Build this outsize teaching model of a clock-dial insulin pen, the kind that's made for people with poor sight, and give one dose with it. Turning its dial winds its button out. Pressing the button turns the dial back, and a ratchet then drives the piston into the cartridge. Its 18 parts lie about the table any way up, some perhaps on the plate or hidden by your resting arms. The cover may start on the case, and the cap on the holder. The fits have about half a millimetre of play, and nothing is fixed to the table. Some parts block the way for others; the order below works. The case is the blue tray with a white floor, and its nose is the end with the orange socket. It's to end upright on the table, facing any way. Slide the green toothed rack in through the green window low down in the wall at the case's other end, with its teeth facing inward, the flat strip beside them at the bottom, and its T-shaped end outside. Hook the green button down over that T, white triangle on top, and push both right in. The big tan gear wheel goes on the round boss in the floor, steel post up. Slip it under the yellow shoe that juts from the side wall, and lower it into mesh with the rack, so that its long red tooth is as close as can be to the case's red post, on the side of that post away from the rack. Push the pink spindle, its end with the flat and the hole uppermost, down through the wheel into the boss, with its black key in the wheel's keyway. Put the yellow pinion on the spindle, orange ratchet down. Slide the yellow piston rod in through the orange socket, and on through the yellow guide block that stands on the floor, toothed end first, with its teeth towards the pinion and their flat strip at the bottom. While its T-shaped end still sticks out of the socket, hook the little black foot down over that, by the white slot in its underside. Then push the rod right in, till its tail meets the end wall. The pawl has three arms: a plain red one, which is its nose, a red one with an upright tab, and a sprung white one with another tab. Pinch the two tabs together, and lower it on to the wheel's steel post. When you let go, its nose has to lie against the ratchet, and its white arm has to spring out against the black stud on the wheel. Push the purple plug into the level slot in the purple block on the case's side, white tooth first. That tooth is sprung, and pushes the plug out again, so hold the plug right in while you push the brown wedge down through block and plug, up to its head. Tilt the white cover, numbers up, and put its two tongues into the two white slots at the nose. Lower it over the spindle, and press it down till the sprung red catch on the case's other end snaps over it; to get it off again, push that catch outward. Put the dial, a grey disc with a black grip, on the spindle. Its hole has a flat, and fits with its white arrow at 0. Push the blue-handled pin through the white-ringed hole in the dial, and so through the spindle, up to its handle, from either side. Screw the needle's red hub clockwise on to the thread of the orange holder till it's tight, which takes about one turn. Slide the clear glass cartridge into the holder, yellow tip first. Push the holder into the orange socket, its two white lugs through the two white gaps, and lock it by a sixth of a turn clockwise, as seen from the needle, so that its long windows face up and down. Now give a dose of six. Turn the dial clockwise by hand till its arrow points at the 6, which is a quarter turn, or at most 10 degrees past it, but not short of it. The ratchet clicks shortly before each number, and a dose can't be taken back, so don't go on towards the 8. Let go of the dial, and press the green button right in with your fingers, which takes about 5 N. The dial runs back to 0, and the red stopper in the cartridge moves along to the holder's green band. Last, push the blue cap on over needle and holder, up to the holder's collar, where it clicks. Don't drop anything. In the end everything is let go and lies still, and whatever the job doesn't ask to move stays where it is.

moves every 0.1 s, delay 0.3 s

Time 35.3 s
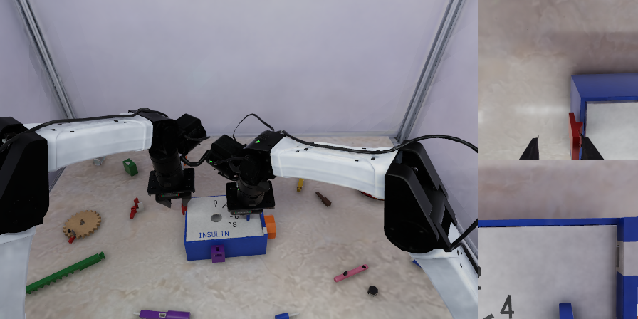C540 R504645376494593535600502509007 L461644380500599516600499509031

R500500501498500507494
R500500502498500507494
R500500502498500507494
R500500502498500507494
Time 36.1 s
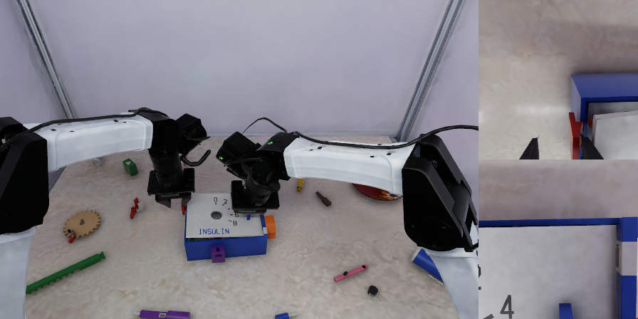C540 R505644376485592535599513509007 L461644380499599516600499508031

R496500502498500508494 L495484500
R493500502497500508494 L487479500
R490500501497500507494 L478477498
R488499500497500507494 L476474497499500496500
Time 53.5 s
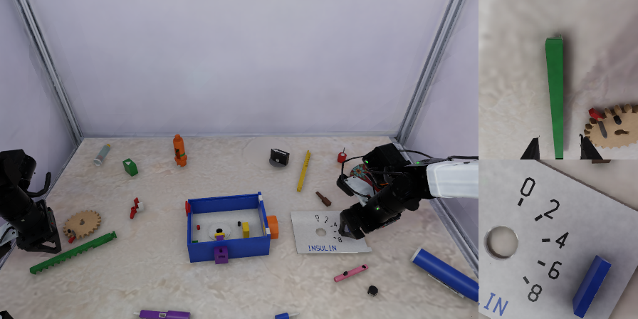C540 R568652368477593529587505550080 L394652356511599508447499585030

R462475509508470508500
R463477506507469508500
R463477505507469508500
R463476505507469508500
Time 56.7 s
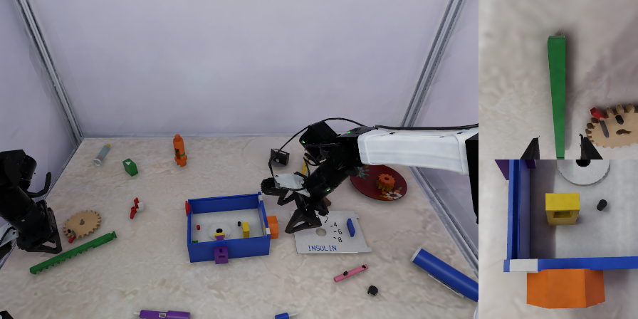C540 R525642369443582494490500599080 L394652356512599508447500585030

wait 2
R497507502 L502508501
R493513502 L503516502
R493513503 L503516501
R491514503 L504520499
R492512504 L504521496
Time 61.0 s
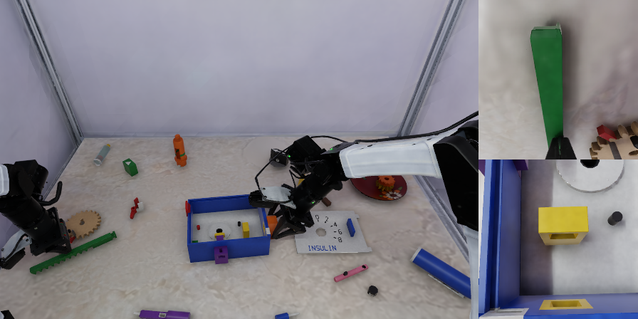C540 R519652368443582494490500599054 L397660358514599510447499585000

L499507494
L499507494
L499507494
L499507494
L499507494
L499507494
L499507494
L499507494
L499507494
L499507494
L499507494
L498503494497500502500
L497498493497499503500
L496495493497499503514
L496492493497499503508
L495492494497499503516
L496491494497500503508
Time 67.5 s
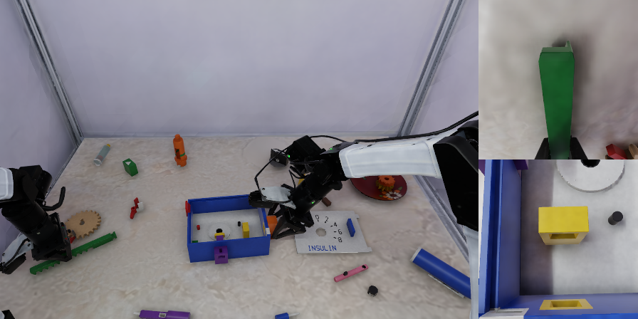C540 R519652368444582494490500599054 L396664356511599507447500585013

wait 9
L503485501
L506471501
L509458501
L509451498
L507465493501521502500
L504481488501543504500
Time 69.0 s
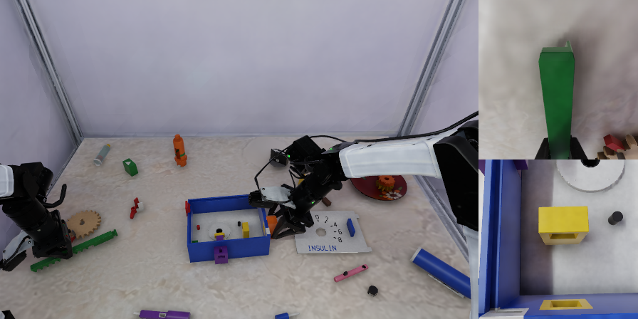C540 R519652368444582494490501599054 L397661358511599507447500585013

L502495486502562507500
L500498489504573508500
L500498493506579508500
L500498495507582508500
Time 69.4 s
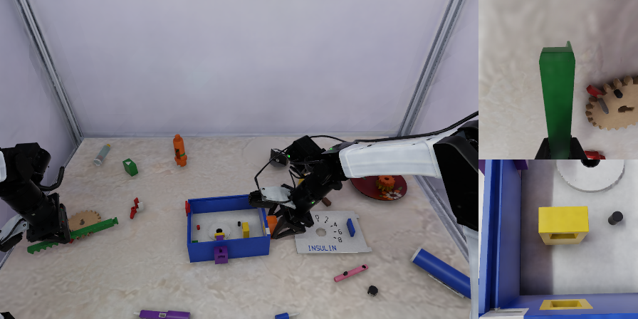C540 R519652368444582494490501599054 L399650359511599510464495593013

L500498496508584509500
L500498496508585509500
L500498497508585509500
L500498496508586508500
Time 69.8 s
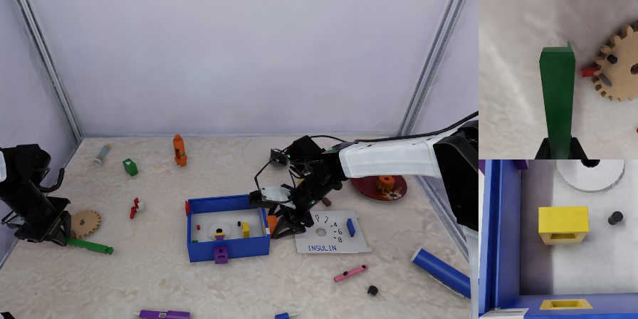C540 R519652368444582494490501599054 L399650358511599508531489594013

L500497497508586508500
L500497497508586508500
L500497497509585508500
L500497498509585508500
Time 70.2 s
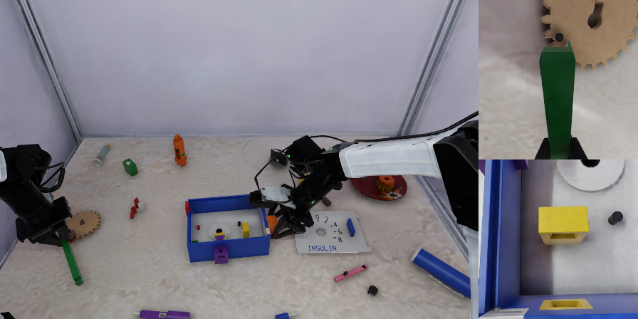C540 R519652368444582494490501599054 L399651358510599508588487546013

L500497498509585507500
L500497498509586508500
L509497499510565511500
L518497501513545514500
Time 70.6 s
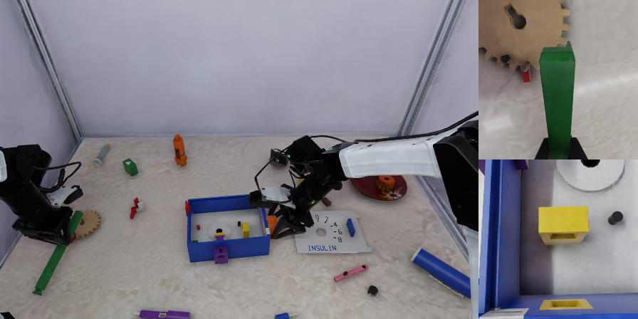C540 R519652368444582494490501599054 L399651358510599508596493472013

L526497501516527516500
L526499502518516516500
L521499506519509517500
L519500508520504516500
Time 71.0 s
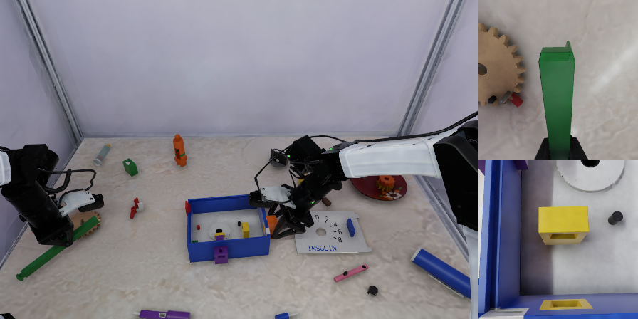C540 R519652368444582494490501599054 L402650357505599511563505423013

L518501510520501516500
L518501510521500516500
L517502511522499516500
L517502511523498516500
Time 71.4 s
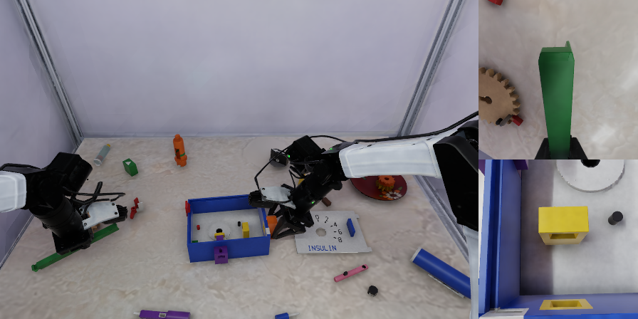C540 R519652368444582494490501599054 L412650357494596527546527415013

L517505511523498515500
L516507512523498516500
L513510511521497514500
L510510511520497512500
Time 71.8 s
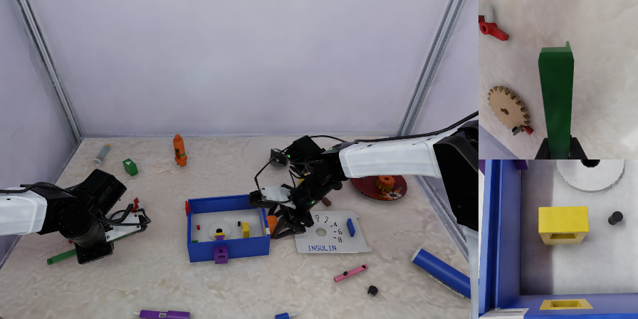C540 R519652368444582494490501599054 L421651357482588544534547419013

L506507511518496509500
L502504509515496507500
L499504508512497505500
L496505506510497503500
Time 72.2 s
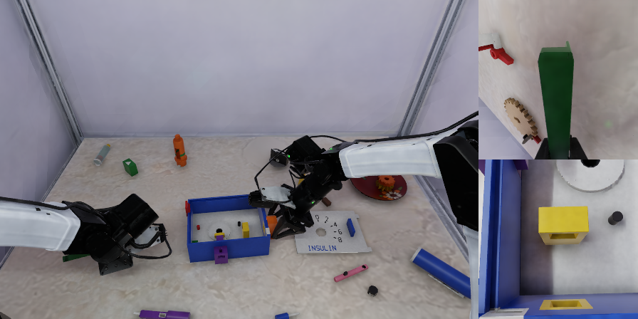C540 R519652368444582494490501599054 L428655359472577557523563426013

L495507504507497503500
L495508502506498503500
L497508502505498503500
L496508501505498502500
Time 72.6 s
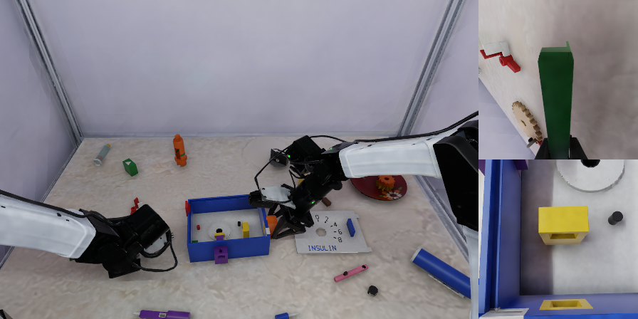C540 R519652368444582494490501599054 L430657360469571563521570432013

L495506501505498502500
L494503500504498502500
L494501500504499502500
L494500500503499502500
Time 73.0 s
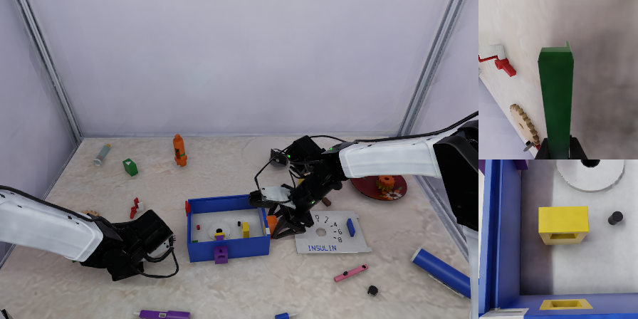C540 R519652368444582494490501599054 L430660361468569564520571433013

L493501500503499502500
L493501499503499502500
L494501499502499502500
L496500500
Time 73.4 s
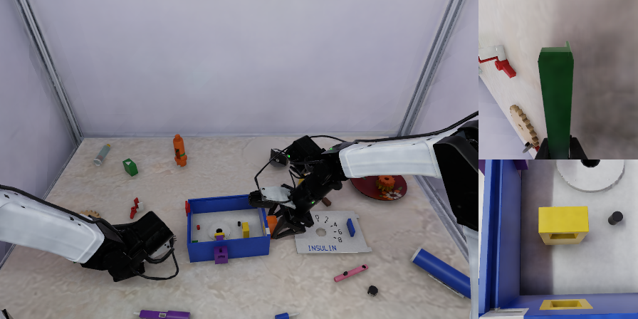C540 R519652368444582494490501599054 L431660361468569565521572434013

L499499501
L499499501
hold
hold
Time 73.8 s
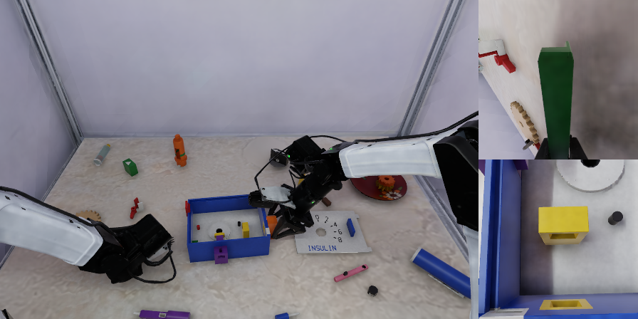C540 R519652368444582494490501599054 L429660361466567566520574436013

hold
L499504500
L500507500
L500508500
L500507500
L500504501
L501502501
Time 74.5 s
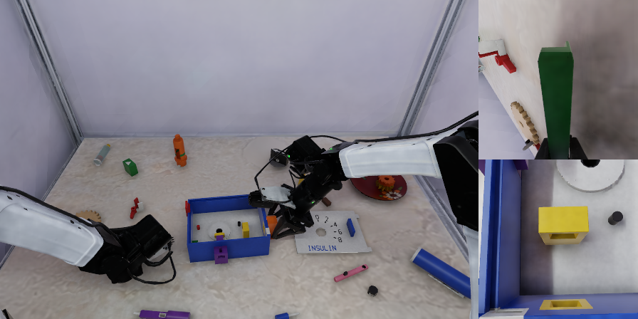C540 R519652368444582494490501599054 L429661361466566567520574436013

hold
hold
L500501500500500500514
L500501500500500500506
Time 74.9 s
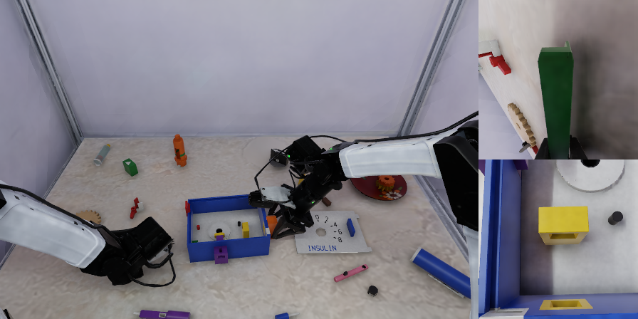C540 R519652368444582494490501599054 L429662361466566567520574436013

hold
L500502499
hold
hold
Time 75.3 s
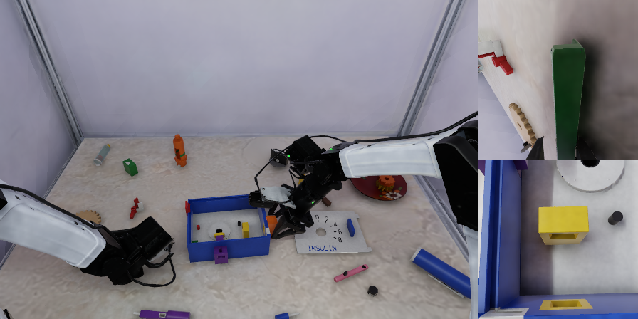C540 R519652368444582494490501599054 L429662361466566567520575437021

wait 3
L501501496
L502500493
L503500490
L504500488
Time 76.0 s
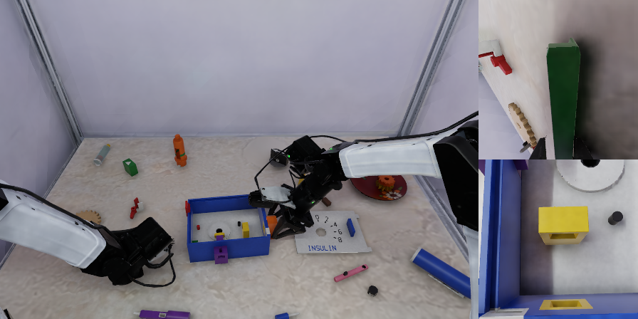C540 R519652368444582494490501599054 L429662361466566567520575437020

L503499486
L501499485
L501489484498499500507
L501479483498499500507
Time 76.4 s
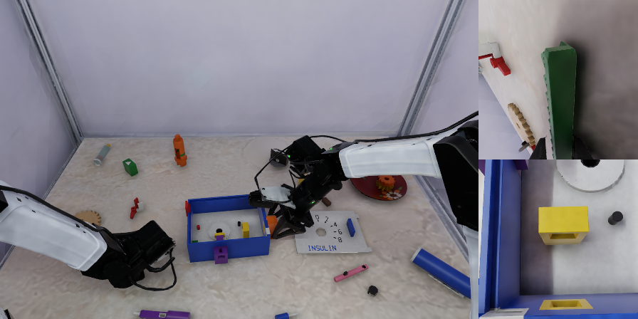C540 R519652368444582494490501599054 L430662359467566568519575437019

L500463485498499499515
L501449489498499497510
L495453495495501490507
L487466496491503485500
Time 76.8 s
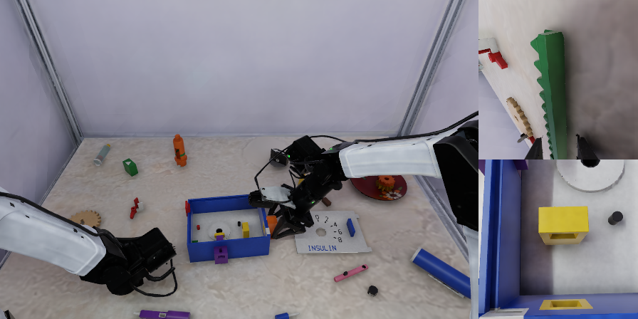C540 R519652368444582494490501599054 L430660355466566567518574436027

L479485494487506482500
L476499492484509483500
L480507489482514483500
L487507490482516481500
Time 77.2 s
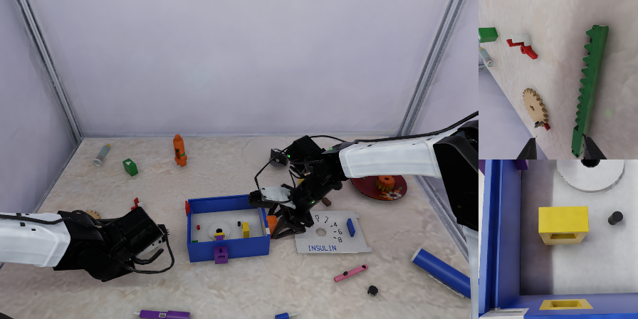C540 R519652368444582494490501599054 L429647355474570567528571436035

L491506492483518479500
L494506491484519478500
L496508489484520477500
L498508488485521476500
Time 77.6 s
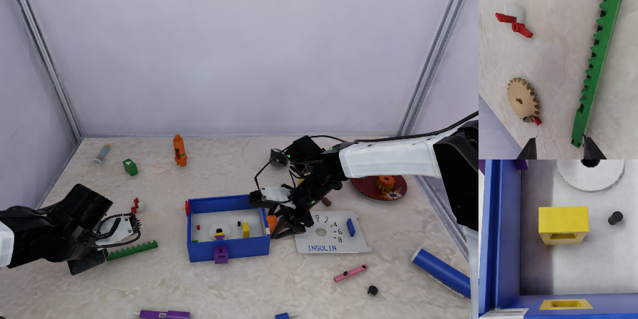C540 R519652368444582494490501599054 L418646354489582557539556427035

L500506489486521475500
L501503491487521473500
L503498496490521473500
L504491501495519475500
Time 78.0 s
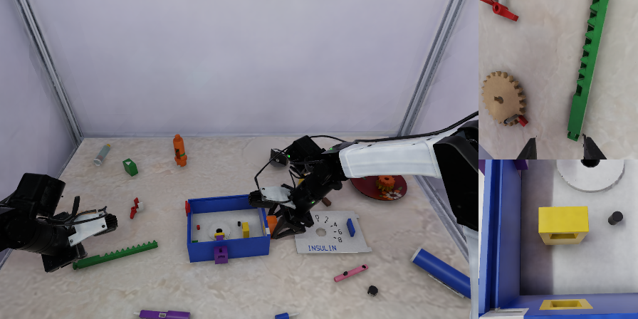C540 R519652368444582494490501599054 L410650353508590544544536418035

L507489502498517478500
L510487501501514483500
L510487500501511485500
L507488501500509486500
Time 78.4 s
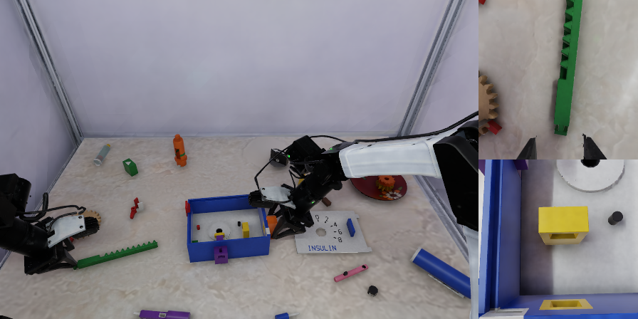C540 R519652368444582494490501599054 L405654350530591527541514410035

L504489501499508485500
L502490501498507485500
L503490500498507485500
L505488501500506487500
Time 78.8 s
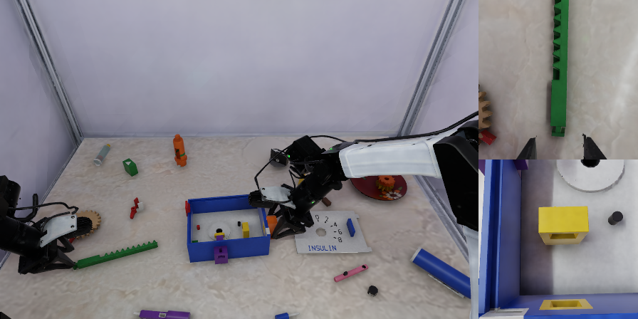C540 R519652368444582494490501599054 L404655350541588522536507407035

L507487502501505489500
L509486502502503492500
L509486503503502493500
L508486503503501493500
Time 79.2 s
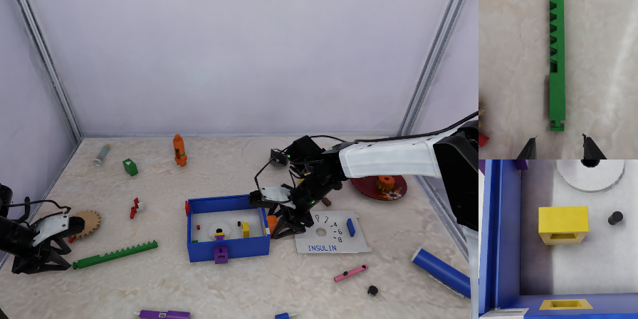C540 R519652368444582494490501599054 L402656350548586516532500405035

L508486504503501493500
L507487504502501494500
L504490503502501496500
L503495501
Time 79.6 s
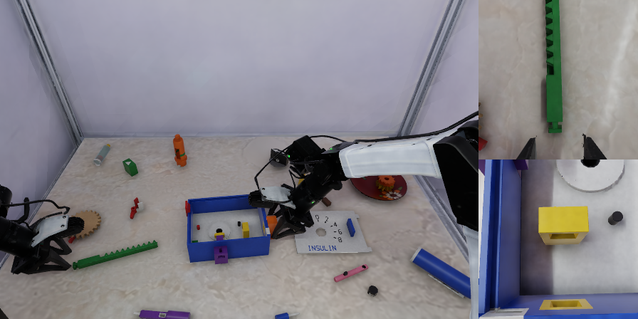C540 R519652368444582494490501599054 L403655349551585516531499405035

L502498499
hold
hold
hold
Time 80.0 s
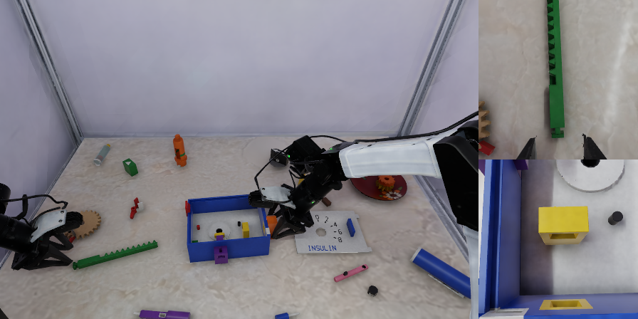C540 R519652368444582494490501599054 L404652350555582517530500405035

hold
L504510504501499501500
L509517506
L512522508501498501500
L513523505
L511523505499497500500
L509521505499496499500
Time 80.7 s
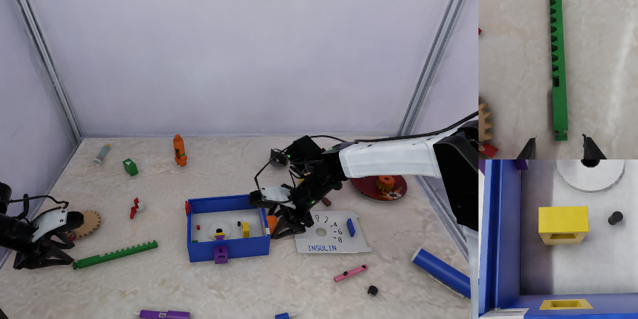C540 R519652368444582494490501599054 L405653352554582518529502404035

L509520503498497499500
L508519502498497499500
L508517501498498499500
L508517501498498499500
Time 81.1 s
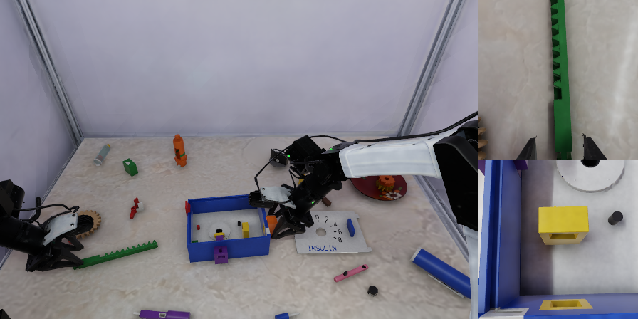C540 R519652368444582494490501599054 L408657353554582520530503405035

L509517500498498499500
L508515499497498499500
L506513498497498499500
L504510497497498499500
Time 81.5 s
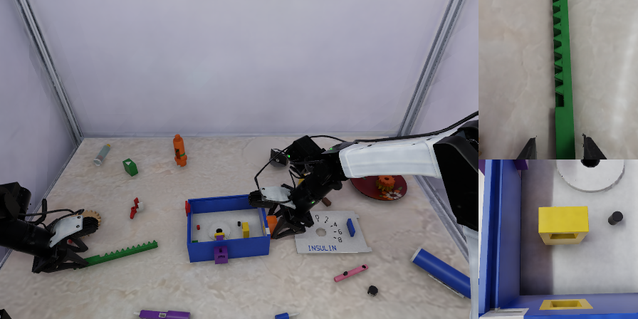C540 R519652368444582494490501599054 L410660354554582520531503405035

L504510497497498499500
L504509496497499499500
L504509495497499499500
L504508495
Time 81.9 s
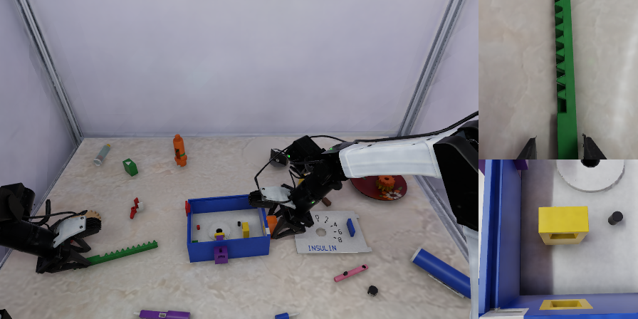C540 R519652368444582494490501599054 L410661355554582521531504405035

L502505497498499500495
L501502500500499500495
L500501501500500501494
L500501500500500501494
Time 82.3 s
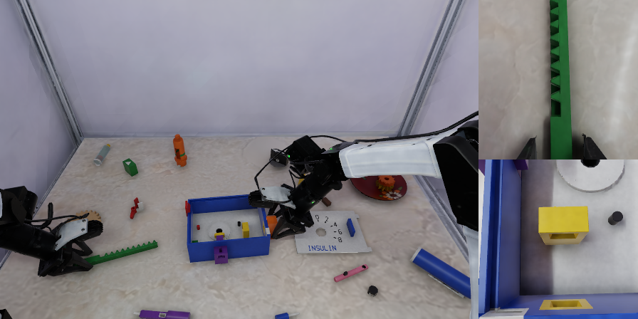C540 R519652368444582494490501599054 L411663353554582519532501405034

L500500500500500501495
L499500499500500500494
L498500499500500500494
L499500499500500500494
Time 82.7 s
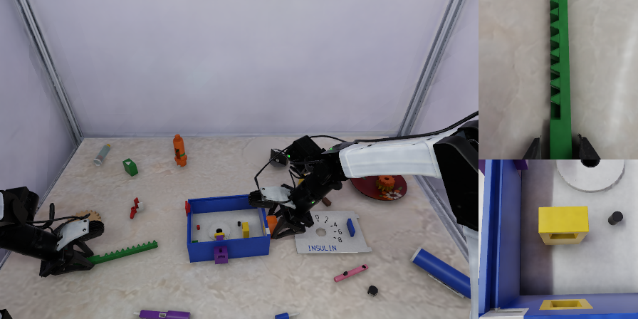C540 R519652368444582494490501599054 L412663354554582519532501405027

L499500499500500501494
L499500499500501501494
L499500499500500501494
L499500500500500500494
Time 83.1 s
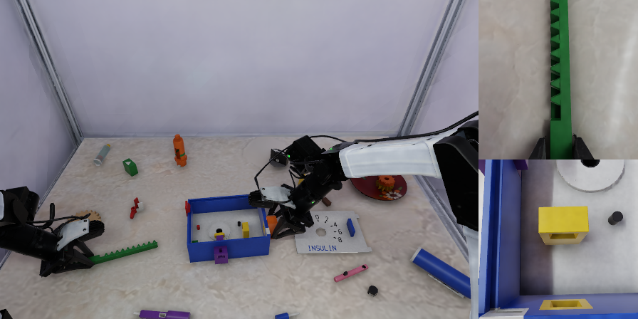C540 R519652368444582494490501599054 L412663354554582519532501405020

L499500500500500500495
L499500500500500501495
L500500500500501501507
hold
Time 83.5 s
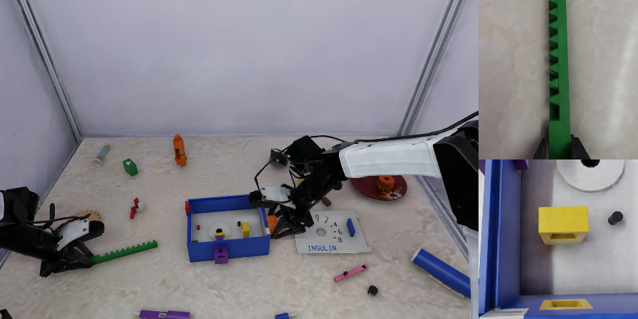C540 R519652368444582494490501599054 L412664354554582519532501405016

hold
hold
hold
hold
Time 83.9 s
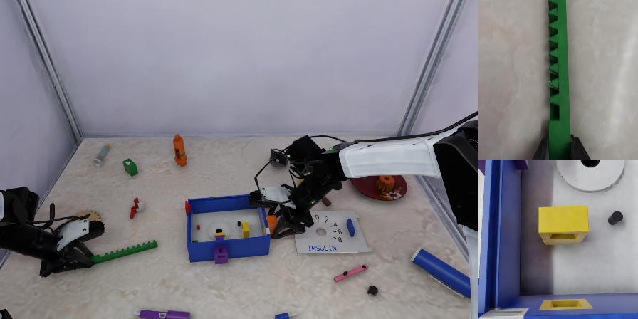C540 R519652368444582494490501599054 L412664354554582519532501405016

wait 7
L499480500
L499460500
L512466499500507500500
L525480499501513498500
L527498493498513497500
L528507491496511496500
L524506496497508497500
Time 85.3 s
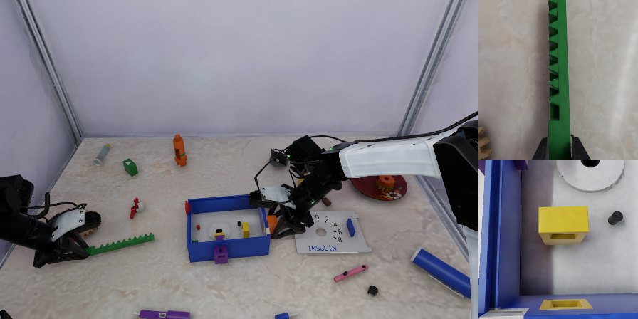C540 R519652368444582494490501599054 L412656355552583520529505404016

L524505498498507497500
L524504500499507497500
L516502502500503497500
L513501504500500497500
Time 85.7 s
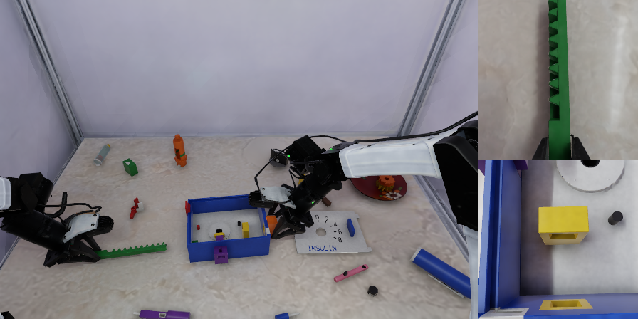C540 R519652368444582494490501599054 L419657352554583510516502401016

L512500505500499497500
L514500504499498497500
L515500504499498496500
L514501504499498496500
